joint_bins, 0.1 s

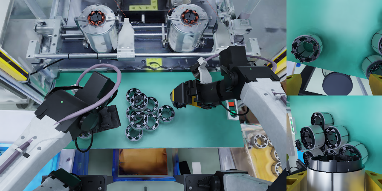R joints 1 84 55 -53 -42 3, 262 -116 126, 9 67 -74, 5 -74 -67, 60. L joints -30 69 53 -67 -7 -45, 189 144 126, 16 4 -99, 26 -97 0, 80. Camera 52 6 722, 35 0 -94, -1 -100 0

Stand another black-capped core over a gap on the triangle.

129 129 128 127 124 141 52 134 127 126 128 130 138 218
